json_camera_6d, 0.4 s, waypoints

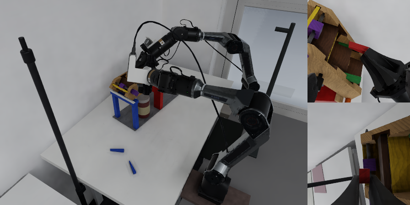R -69 -163 957, -79 61 11, 42 39 82, 9. L -48 -116 849, -40 -25 88, 12 -97 -22, 88. Camera 775, 0 -78 -63
{"right": {"position": [-0.069, -0.163, 0.957], "rotation": [-0.453, -0.694, 0.559, 0.418, 0.389, 0.821], "gripper": 0.009}, "left": {"position": [-0.048, -0.116, 0.849], "rotation": [-0.908, -0.023, -0.418, 0.123, -0.969, -0.216], "gripper": 0.088}}

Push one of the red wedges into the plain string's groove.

{"right": {"position": [-0.082, -0.174, 0.978], "rotation": [-0.424, -0.758, 0.495, 0.417, 0.322, 0.850], "gripper": 0.000}, "left": {"position": [-0.044, -0.115, 0.852], "rotation": [-0.906, -0.118, -0.407, 0.210, -0.960, -0.188], "gripper": 0.088}}
